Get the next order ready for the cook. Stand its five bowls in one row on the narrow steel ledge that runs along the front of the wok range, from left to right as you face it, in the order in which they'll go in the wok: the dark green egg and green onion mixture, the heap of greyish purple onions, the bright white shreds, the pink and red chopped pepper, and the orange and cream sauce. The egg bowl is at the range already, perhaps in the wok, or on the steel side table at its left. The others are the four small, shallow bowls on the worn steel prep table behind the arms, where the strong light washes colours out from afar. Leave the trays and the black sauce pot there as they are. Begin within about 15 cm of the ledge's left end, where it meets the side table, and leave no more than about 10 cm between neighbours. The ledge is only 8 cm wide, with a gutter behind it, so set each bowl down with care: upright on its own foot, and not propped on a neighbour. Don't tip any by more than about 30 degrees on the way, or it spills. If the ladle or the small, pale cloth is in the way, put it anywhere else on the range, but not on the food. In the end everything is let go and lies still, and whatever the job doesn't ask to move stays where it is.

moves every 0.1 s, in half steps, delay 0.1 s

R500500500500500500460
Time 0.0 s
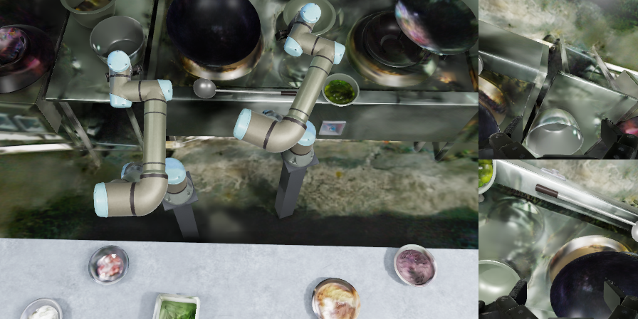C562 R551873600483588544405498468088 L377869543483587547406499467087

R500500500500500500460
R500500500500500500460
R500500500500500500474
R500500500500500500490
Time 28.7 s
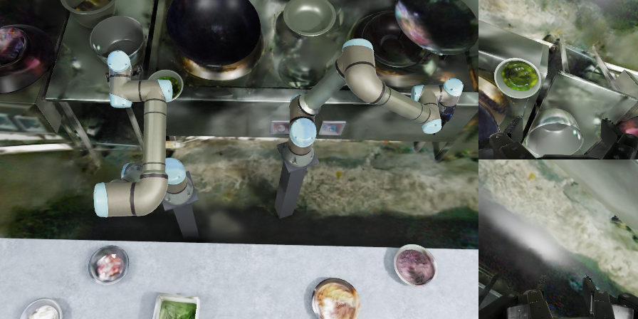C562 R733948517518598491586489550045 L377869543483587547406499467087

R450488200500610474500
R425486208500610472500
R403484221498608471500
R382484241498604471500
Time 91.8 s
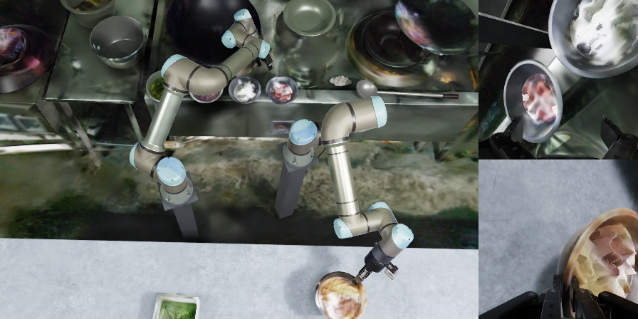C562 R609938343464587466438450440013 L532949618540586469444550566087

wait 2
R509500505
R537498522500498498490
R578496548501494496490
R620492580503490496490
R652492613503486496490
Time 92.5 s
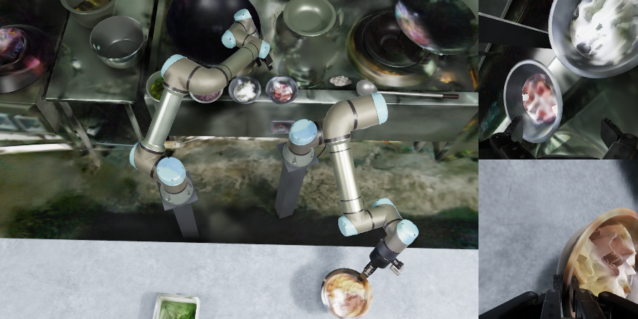C562 R618937348465587465438451439013 L532949618540586469444550566087

R673490646503484496490
R680490679503482494490
R680488712503480494490
R669490743503478494490
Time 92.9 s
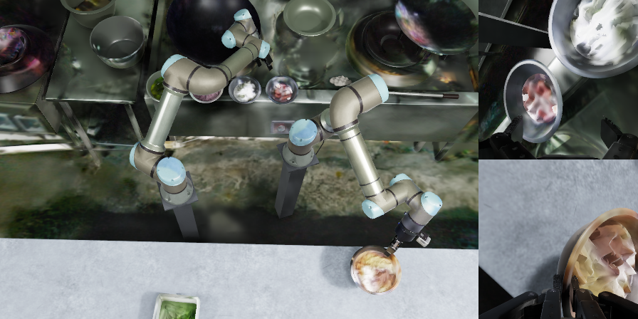C562 R649936376472589463443454432013 L532949618540586469444550566087

R652490766503476496490
R625492785505476497490
R593494796504474499490
R558496801504474499490
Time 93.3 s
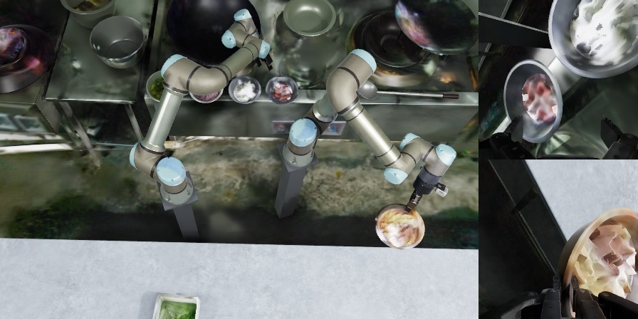C562 R675934424480590462453457423013 L532949618540586469444550566087

R522498796502474500490
R488498781502476500490
R458500763500476500490
R436502737500478500490
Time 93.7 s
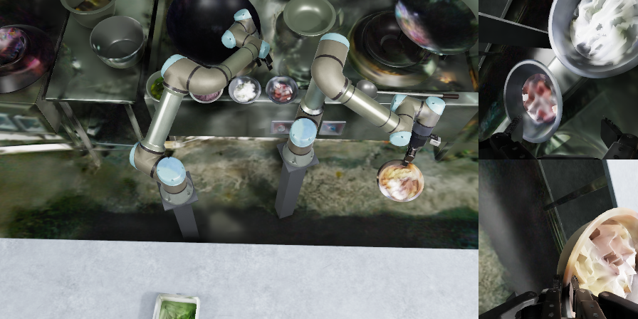C562 R679933477486591460466458416013 L532949618540586469444550566087

R420504709498480502490
R410504677498482502490
R409504644498482502490
R415504615498484500490
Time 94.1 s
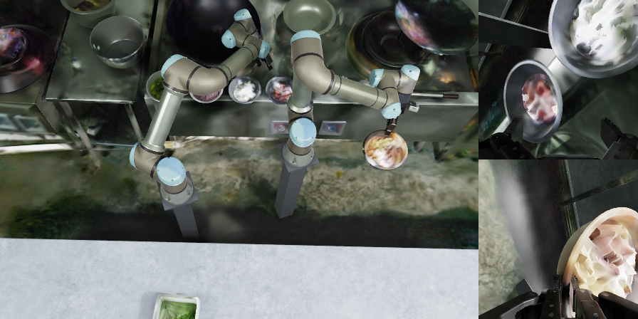C562 R665934514491590458477457413013 L532949618540586469444550566087

R427504586498488500490
R443504560498492500490
R463502535
R482502516
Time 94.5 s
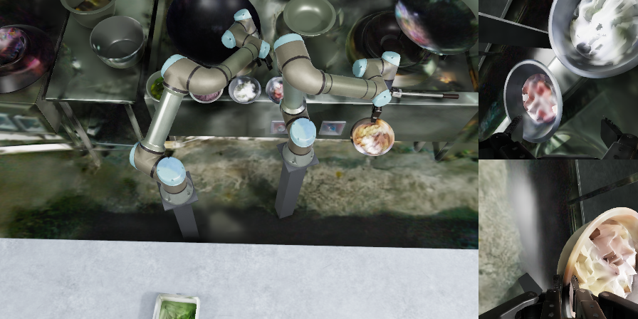C562 R652934529494590456483456412013 L532949618540586469444550566087

R493502503
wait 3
R501502508500498502490
R501506536500494500490
R499514577502488500490
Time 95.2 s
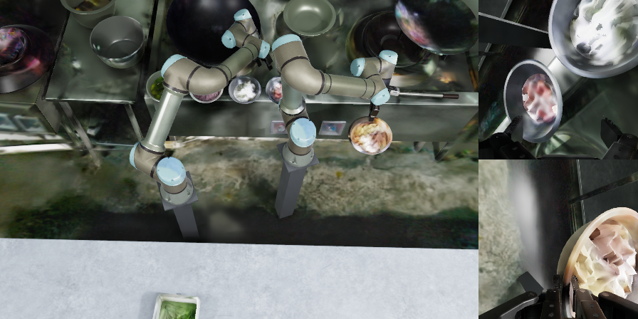C562 R651935531494590456484456412013 L532949618540586469444550566087

R493522620504484499490
R482530653504482499490
R462536680504480499490
R438542695502476498490
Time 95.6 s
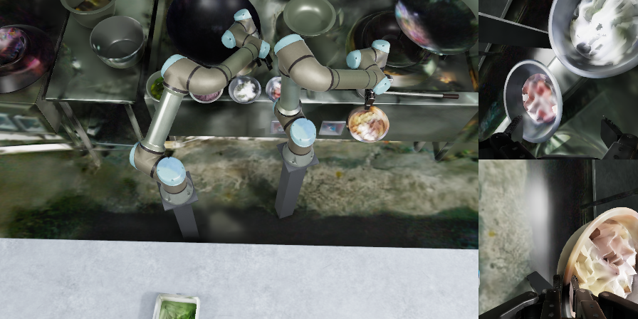C562 R649939553499591458493458410013 L532949618540586469444550566087

R410548701502474500490
R387554698502476500490
R366558685502478500490
R353558665502478500490
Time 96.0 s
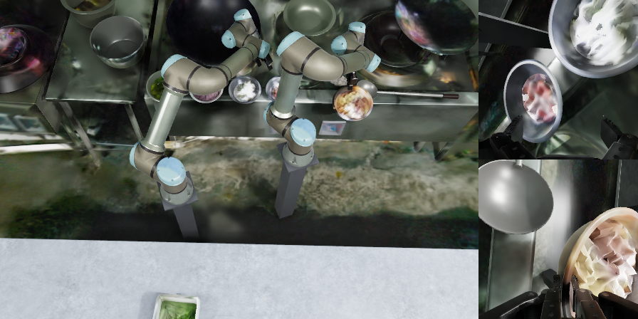C562 R632948589506591459507459409013 L532949618540586469444550566087

R353554637500478500490
R365546608500482500490
R392536575500488500490
R429524546500494500490
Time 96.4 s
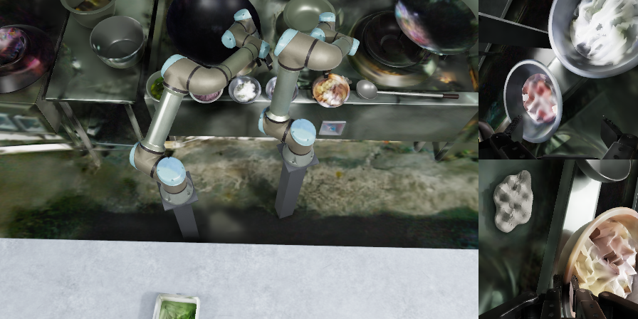C562 R606957612511591461518459410013 L532949618540586469444550566087

R469510520
R493502507
R500500500
hold
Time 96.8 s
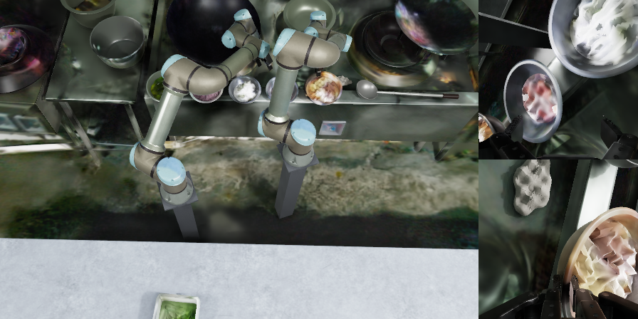C562 R600959616512591461520459411013 L532949618540586469444550566087

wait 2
R500512500
R500534500
R500544500
R498530498
R500510498
hold
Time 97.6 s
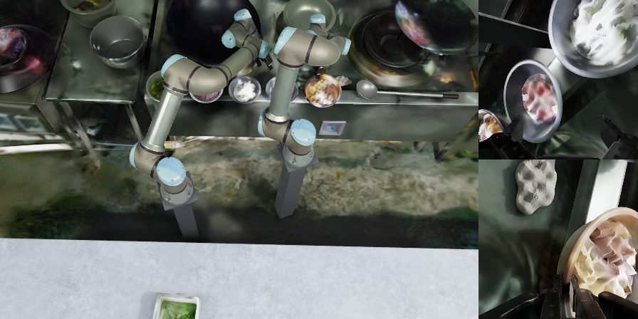C562 R600965616512591461520459411013 L532949618540586469444550566087

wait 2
R500504500
R500506500
R500506500
R498506498
R498506498
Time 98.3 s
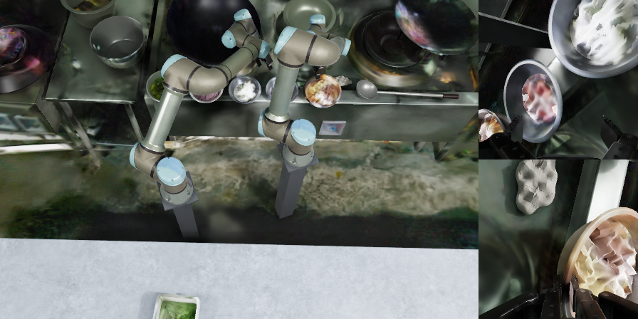C562 R600966616512591461520459411013 L532949618540586469444550566087

R500506500
R500506500
R500500500
R500500500
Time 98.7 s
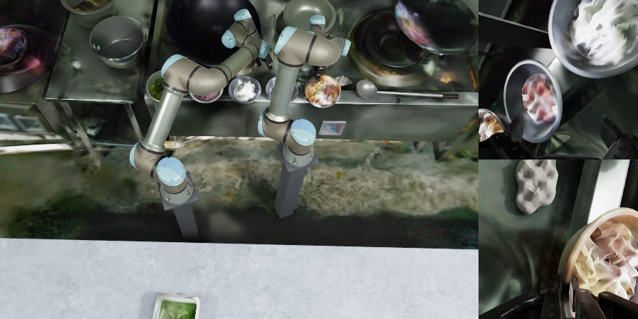C562 R600966616512591461520459411013 L532949618540586469444550566087

hold
hold
R500500502500500500532
R500500502500500500532
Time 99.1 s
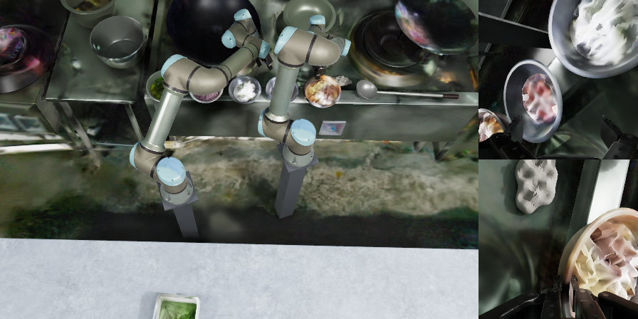C562 R600966616511591461520459411013 L532949618540586469444550566087

R500500500500500500532
R500500500500500500522
R495456520500500500510
R489410537
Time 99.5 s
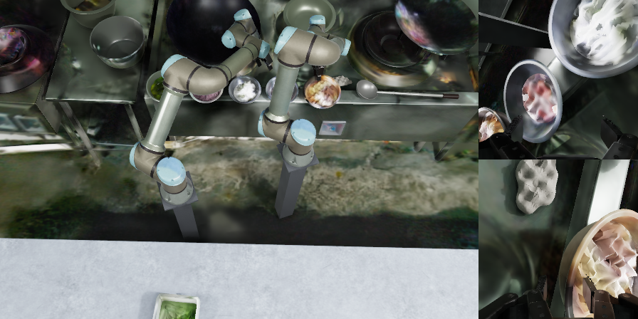C562 R600966617511591461520459411045 L532949618540586469444550566087

R484374554502500500540
R482376552502500500540
R489422535500500500540
R494466515500500500529
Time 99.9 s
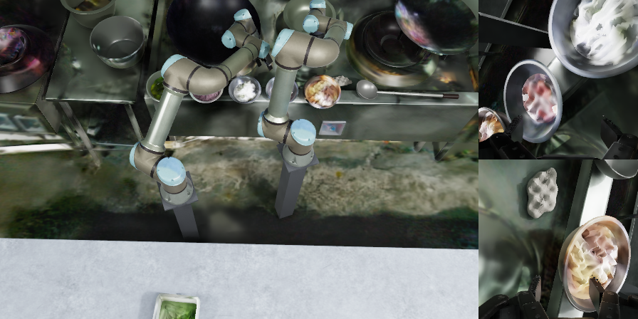C562 R598946625511591461520459411065 L532949618540586469444550566087

R498498500500500500516
hold
hold
hold
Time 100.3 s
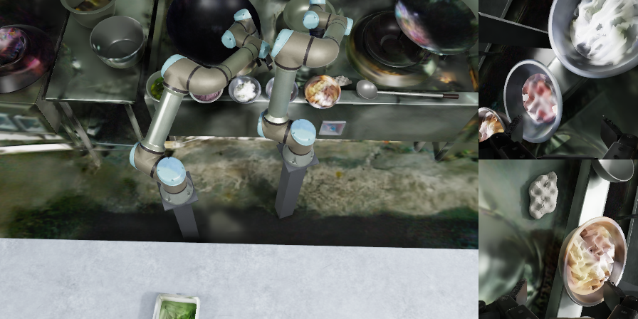C562 R598944626511591461520459411087 L532949618540586469444550566087

hold
hold
hold
hold
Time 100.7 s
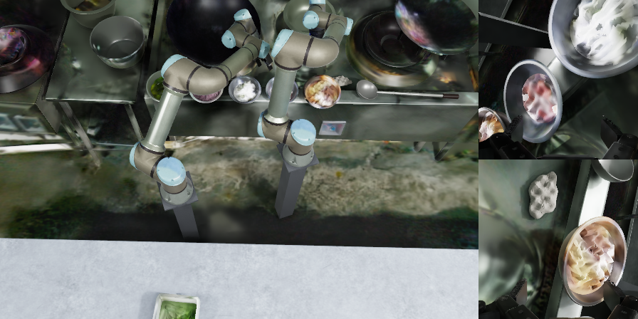C562 R597944626511591461520459411087 L532949618540586469444550566087

hold
hold
hold
hold
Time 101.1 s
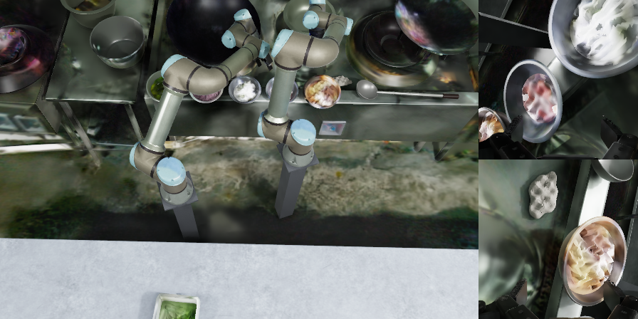C562 R597944626511591461520459411087 L532949618540586469444550566087

hold
hold
hold
hold
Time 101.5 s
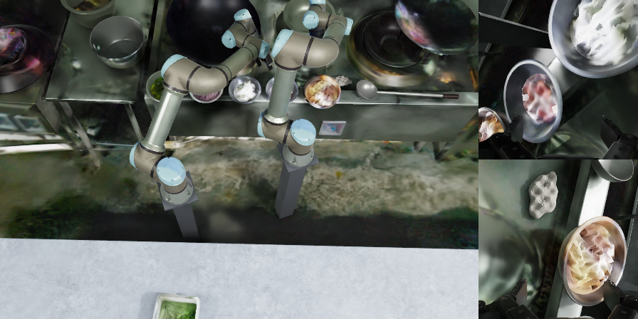C562 R597944626511591461520459411087 L532949618540586469444550566087

done
